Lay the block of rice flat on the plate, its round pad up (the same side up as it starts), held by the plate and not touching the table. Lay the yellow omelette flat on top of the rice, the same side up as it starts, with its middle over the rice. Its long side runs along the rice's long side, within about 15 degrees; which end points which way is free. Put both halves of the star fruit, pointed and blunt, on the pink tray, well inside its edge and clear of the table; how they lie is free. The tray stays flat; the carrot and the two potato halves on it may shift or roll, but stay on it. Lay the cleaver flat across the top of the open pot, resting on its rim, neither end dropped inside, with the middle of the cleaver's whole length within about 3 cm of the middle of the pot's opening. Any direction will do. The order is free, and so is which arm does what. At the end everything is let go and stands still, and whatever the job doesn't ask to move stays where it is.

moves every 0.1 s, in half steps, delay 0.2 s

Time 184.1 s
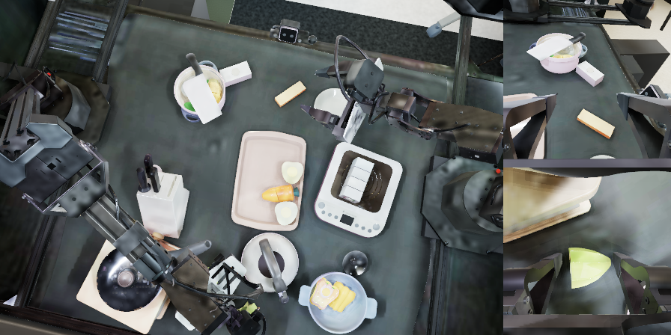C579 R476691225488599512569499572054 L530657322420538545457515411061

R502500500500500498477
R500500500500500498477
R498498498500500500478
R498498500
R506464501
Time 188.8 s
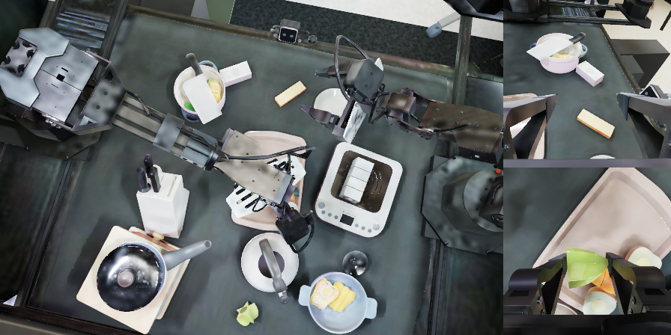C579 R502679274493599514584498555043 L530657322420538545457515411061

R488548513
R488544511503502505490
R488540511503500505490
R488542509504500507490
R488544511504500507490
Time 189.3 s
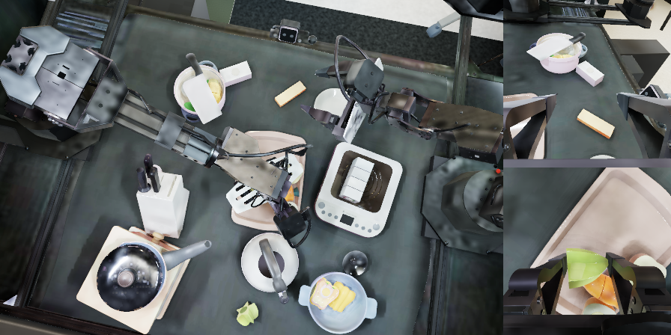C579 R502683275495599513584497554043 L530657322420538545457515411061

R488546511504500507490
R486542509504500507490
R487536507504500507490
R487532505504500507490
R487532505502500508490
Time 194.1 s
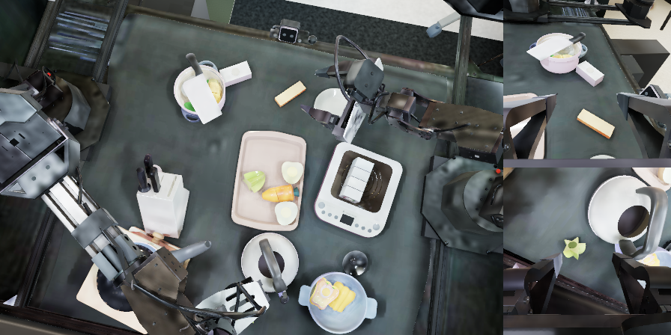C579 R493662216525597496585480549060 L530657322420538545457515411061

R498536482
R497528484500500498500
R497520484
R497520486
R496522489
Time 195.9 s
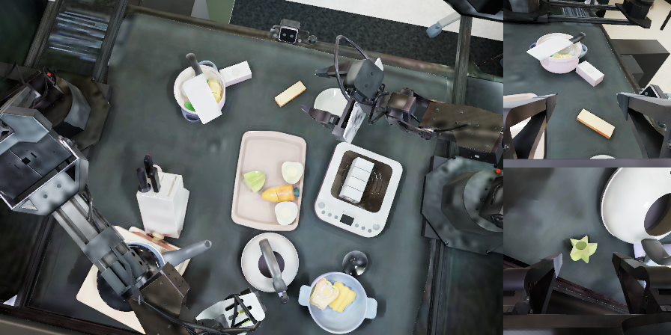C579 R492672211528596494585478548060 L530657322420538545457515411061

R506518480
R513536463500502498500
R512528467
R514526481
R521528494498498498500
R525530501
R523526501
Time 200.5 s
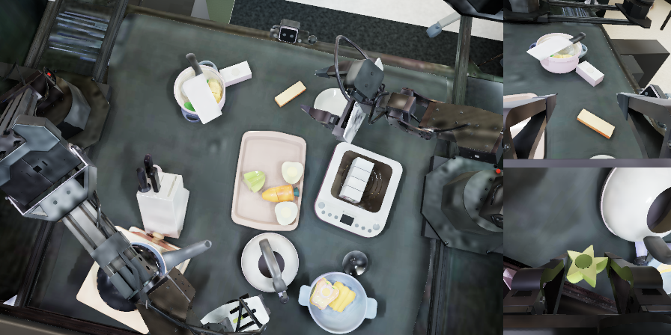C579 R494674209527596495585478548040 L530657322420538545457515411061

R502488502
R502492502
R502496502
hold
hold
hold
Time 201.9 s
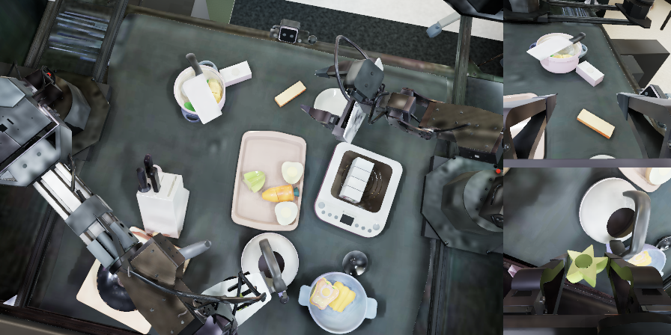C579 R495657223528596494586478547040 L530657322420538545457515411061

R506496578
R506502580
R509508584
R511514583500500502490
R511520582
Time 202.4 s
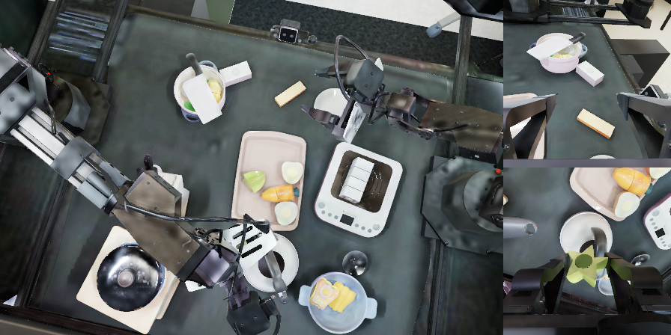C579 R497653241528596494586478547040 L530657322420538545457515411061

R511522573
R511528573
R511534575500502502490
R510536569
R510542569
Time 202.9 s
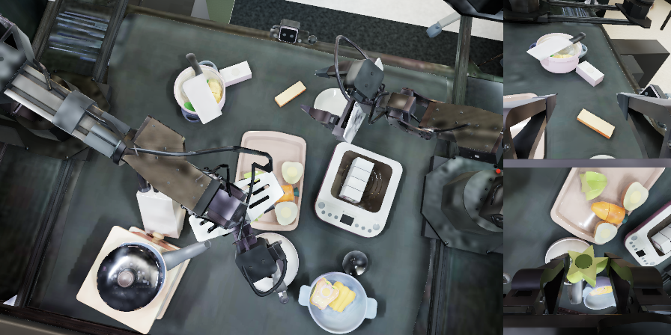C579 R499654259528596493586478546040 L530657322420538545457515411061

R510546567
R509546563
R511552563
R511560563
R513562561501500504490
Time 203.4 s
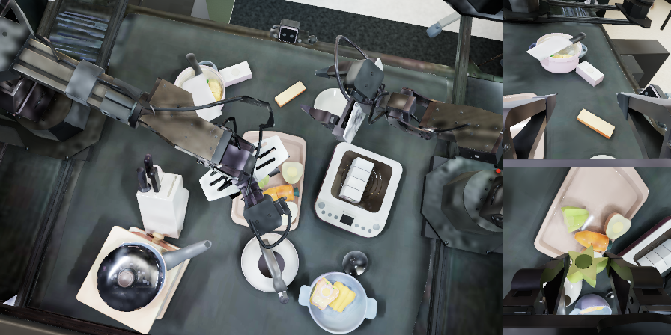C579 R502661274529596493586477546040 L530657322420538545457515411061

R510574557
R509588551502500508490
R506592548502500508490
R503574532502500508490
R498572519502500508490
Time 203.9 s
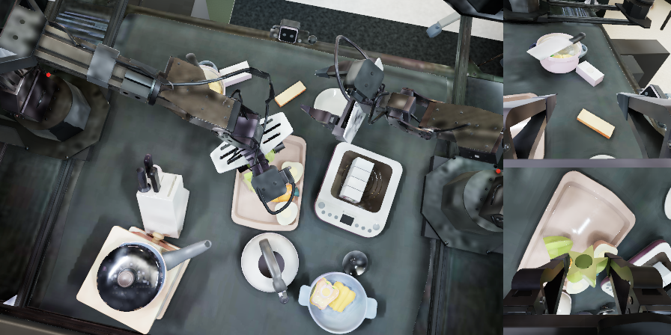C579 R506670287530595493586476545040 L530657322420538545457515411061

R496570509501500506490
R493570506500500508490
R493564506500498508490
R493558506500498508490
R493554506502500508490
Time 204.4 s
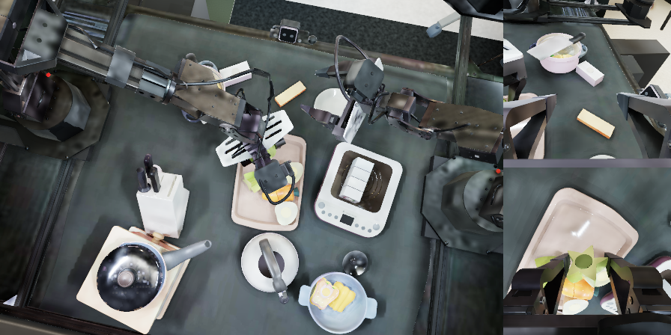C579 R507678290530595493586476545040 L530657322420538545457515411061

R491552504502500508490
R491550504502500508490
R491548506502500508490
R491548506502500508490
R491542506502498508490
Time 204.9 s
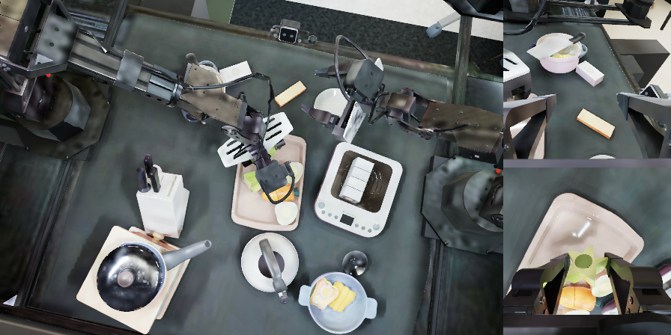C579 R507683291530595493586476545040 L530657322420538545457515411061

R488538502500498508490
R490534502501500506490
R488534502502500508490
R490532502502500508490
R488532502500500508490
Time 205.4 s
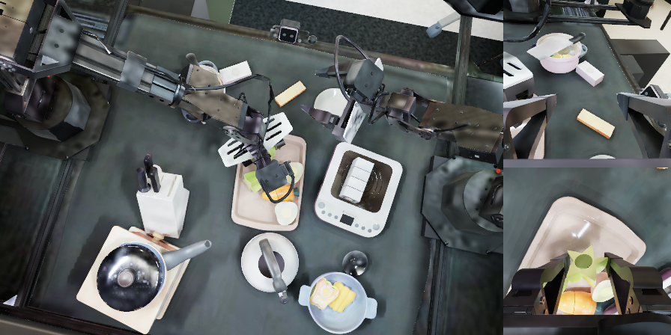C579 R508685291530595493586476545040 L530657322420538545457515411061

R492522502
R496512501
R498508500
hold
hold
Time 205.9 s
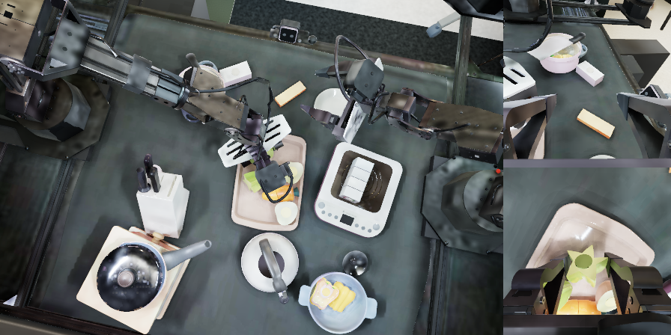C579 R506688292527596493587479545040 L530657322420538545457515411061

hold
hold
R500498498500500500522
R500498500502500500522
R500498498500500500518
hold
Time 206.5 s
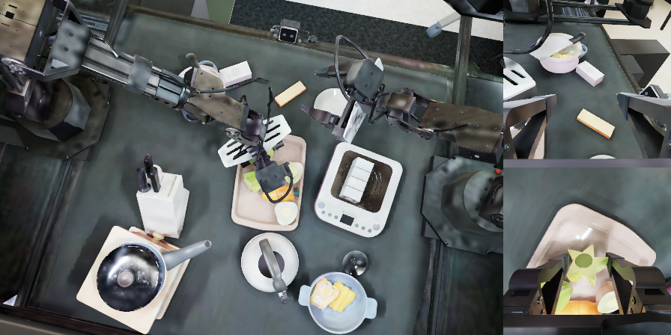C579 R506689292527596493587479545050 L530657322420538545457515411061

hold
hold
hold
R494474501
R486450503
R481422498500502498500
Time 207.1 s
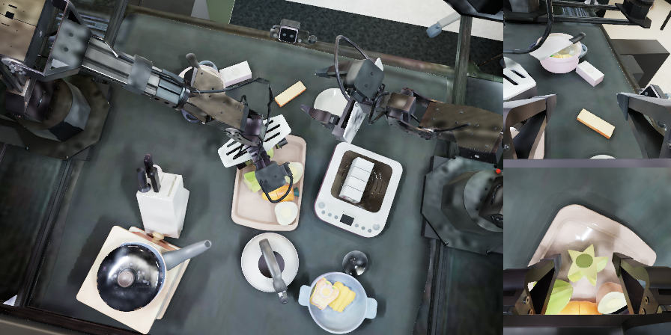C579 R506689292526596493587480545060 L530657322420538545457515411061

R478410492499506496500
R484430491499506496500
R478454464499512496494 L491506508500498490500
R469470439500518498494 L483514516500496482500
R466472425500522498500 L476512521501496477500
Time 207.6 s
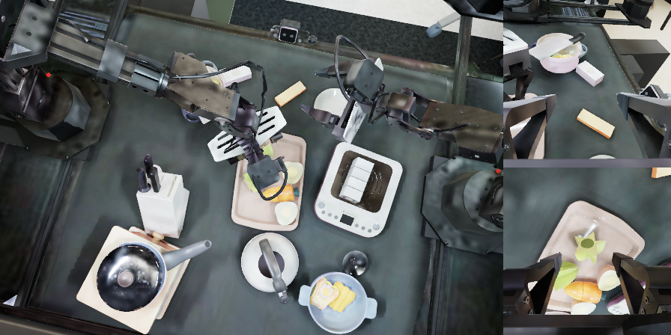C579 R502677292526596492588480543060 L530657322420539545457515411061

R466472423500520498500 L472510524501494475500
R466468425500518498500 L468512525499494474500
R470470433499516496500 L470510523499492476500
R481478457500510498500 L466512525496488472500
R492484479 L461514530492486469500
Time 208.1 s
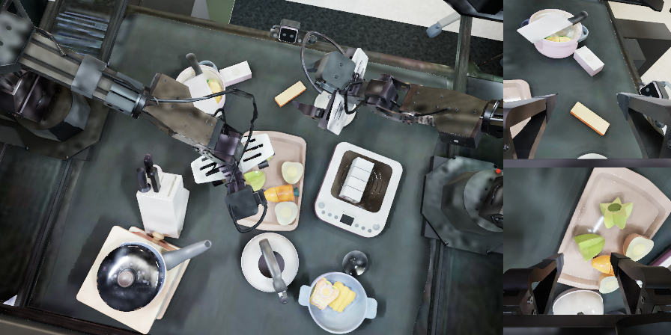C579 R495672277524596489593480531055 L526661327427554542464523409061

R499488496 L458518533487486468500
R502490498 L456516536487484468500
R504488499 L454516534486480470500
R504488499 L454514536484476473500
R504490499 L454512536483474477500
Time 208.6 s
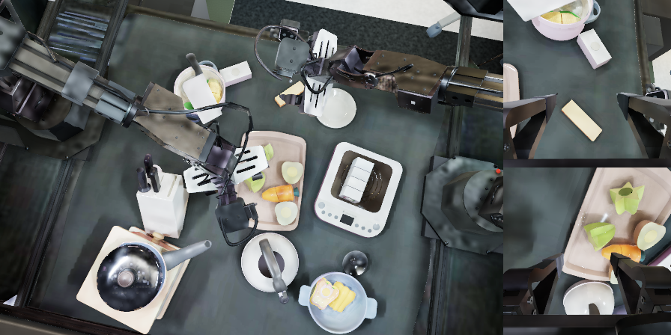C579 R493671273523597489594480528055 L518667334440574530482524405061

R502492498 L456510536481472479500
R504494499 L455510532480470484500
L455508532481468488500
L455506532482464491500
L461502528485466495500
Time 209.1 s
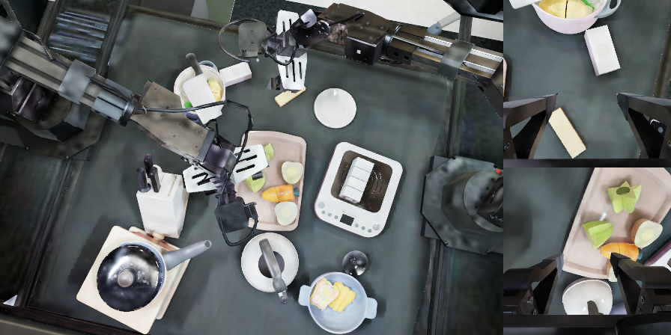C579 R493670273524596488594479528055 L508674342452588506507511401061

L469492519488476500500
L474490514493484504500
L474486512497488505500
L476486511499490504500
L477484509499492506500
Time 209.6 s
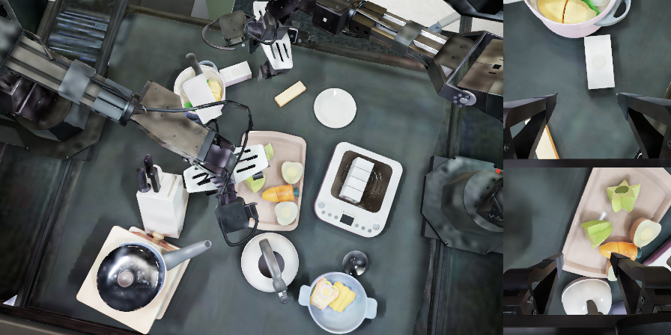C579 R493670273525596488594479528055 L501679347457590488526500404061

L479482508499492506500
L480480510501494506500
L482482510501494506500
L483482508501494506500
L487478505501494506500
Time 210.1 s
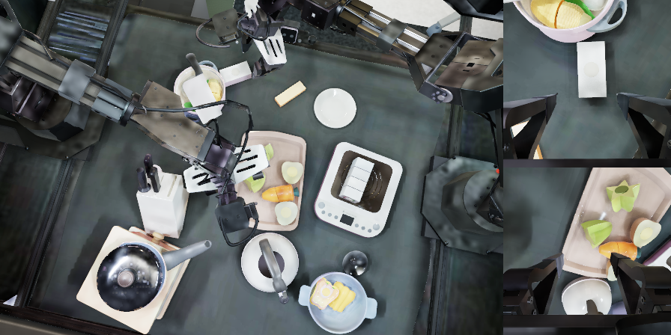C579 R493670273525596488594479528055 L498682349458589485531499405061

L490474502501496506500
L492472502501498506500
L492474500
L492472500501498506500
L492472500
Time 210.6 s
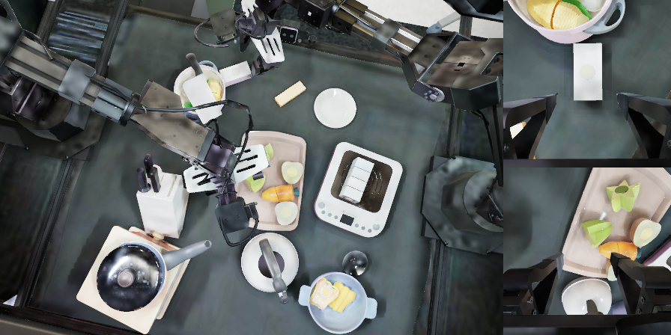C579 R493670273525596488594479528055 L497683350458589483533498406061

L494476501
L496478501
L498482500
L498484500
L498486500
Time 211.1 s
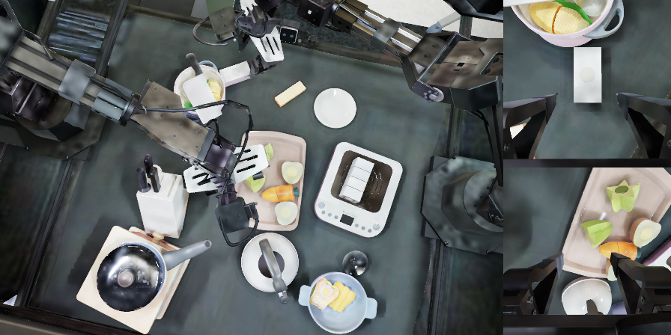C579 R493670273525596488594479528055 L496681350457589483534498406061

L500492500
L500496500
hold
hold
hold
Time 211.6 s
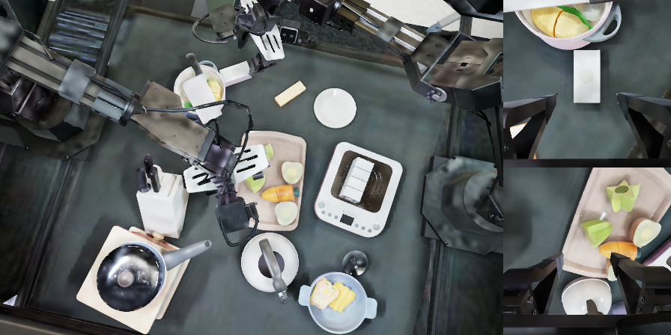C579 R493670273525596488594479528055 L496679350456588483534499406061

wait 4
L492522491
L485538485
L481550477
L482556471
L485554468495496495500
L486552474495496495500
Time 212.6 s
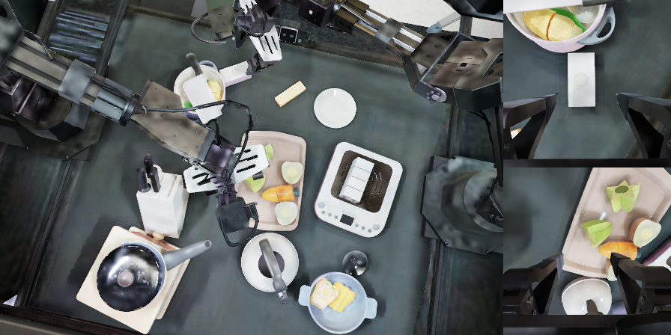C579 R493670273525596488594479528055 L494681351454587486533502405061

L488548480495498495500
L486546482
L483538485
L483536485500498498500
L485530485
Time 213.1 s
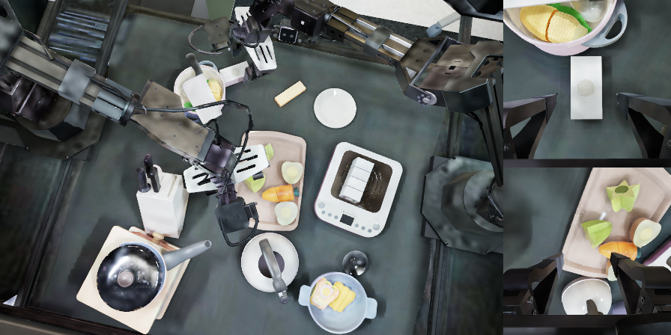C579 R493670273525596488594479528055 L492687349454588485533501406061

L489530488
L494532493
L496530493
L498526492
L496522493
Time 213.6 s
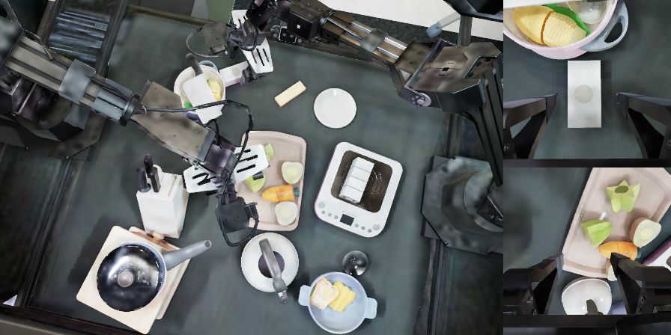C579 R493670273525596488594479528055 L490689349454588485533501406061

L498522492
L498524492
L498516492
L496510493
L496504493
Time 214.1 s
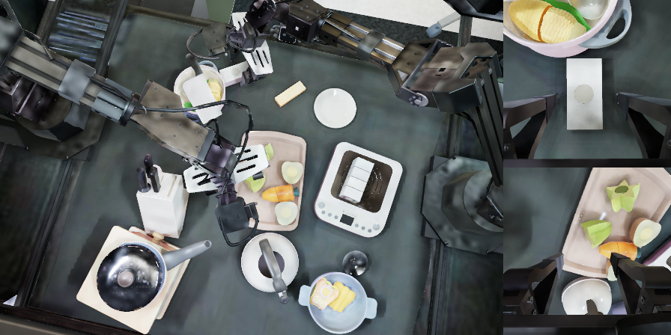C579 R493670273525596488594479528055 L490691349455588485533501406061

L497502496
hold
hold
hold
hold
